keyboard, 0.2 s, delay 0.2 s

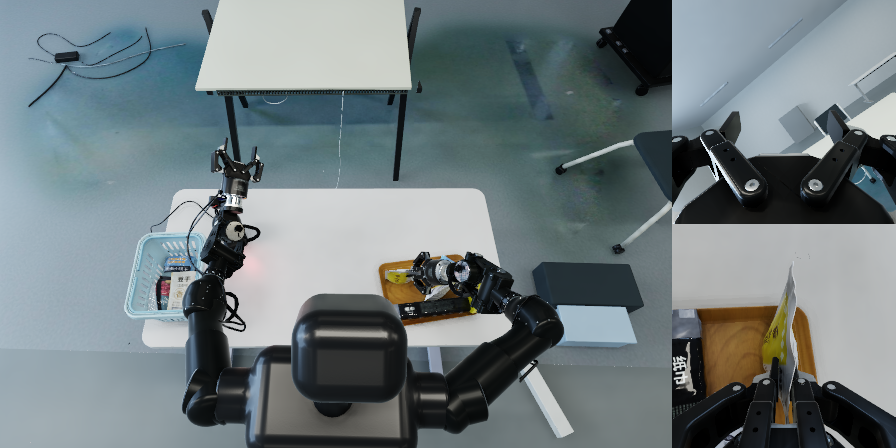R 243 1209 500, -44 84 32, 1 -35 94, 11. L -272 911 784, 9 -36 93, 79 60 16, 87. Camera 1313, 0 87 49, 100 0 0

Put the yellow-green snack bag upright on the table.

R> r31 s1 x11
